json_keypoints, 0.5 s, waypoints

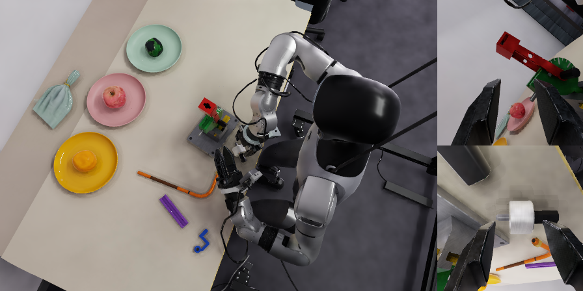R 203 15 42, 21 20 -96, -73 68 -2, 50. L 239 88 170, 62 -71 32, -29 -59 -75, 33. Camera 153 304 972, 12 -27 -96, -91 -40 0
{"right": {"points": [177.7, -9.3, 156.7, 228.3, -8.7, 42.5, 177.4, 38.7, 41.4]}, "left": {"points": [164.1, 174.1, 131.6, 230.9, 72.6, 149.9, 246.4, 104.1, 190.2]}}

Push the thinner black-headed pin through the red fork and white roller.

{"right": {"points": [176.7, -9.6, 156.1, 208.6, 8.5, 41.4, 193.9, 22.1, 41.2]}, "left": {"points": [164.0, 174.2, 131.8, 230.9, 72.6, 150.1, 246.3, 104.1, 190.4]}}
